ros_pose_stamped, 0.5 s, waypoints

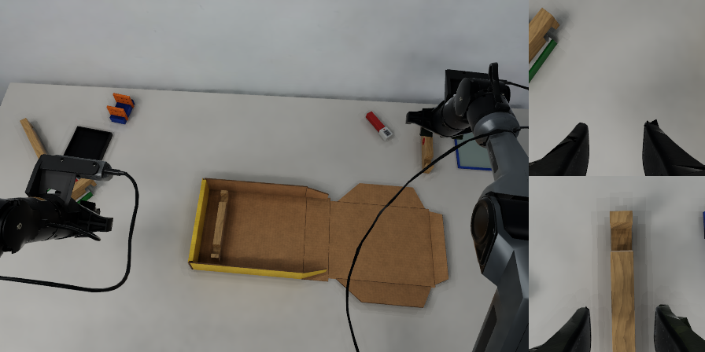R 530 -342 60, 35 -2 -94, -7 -100 0, 34. L 264 273 160, 42 -3 -91, -9 -100 0, 30. Camera 14 -31 821, 45 3 -89, 6 -100 0
right_pose: {position: {x: 0.5298, y: -0.3419, z: 0.0596}, orientation: {x: 0.984, y: -0.035, z: 0.176, w: 0.006}}
right_gripper: {position: 0.0339}
left_pose: {position: {x: 0.2643, y: 0.2728, z: 0.1602}, orientation: {x: 0.976, y: -0.045, z: 0.213, w: 0.008}}
left_gripper: {position: 0.0298}

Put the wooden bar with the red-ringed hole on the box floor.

right_pose: {position: {x: 0.5303, y: -0.3422, z: 0.0329}, orientation: {x: 0.985, y: -0.035, z: 0.168, w: 0.007}}
left_pose: {position: {x: 0.2644, y: 0.2726, z: 0.1604}, orientation: {x: 0.976, y: -0.046, z: 0.213, w: 0.008}}
left_gripper: {position: 0.0301}
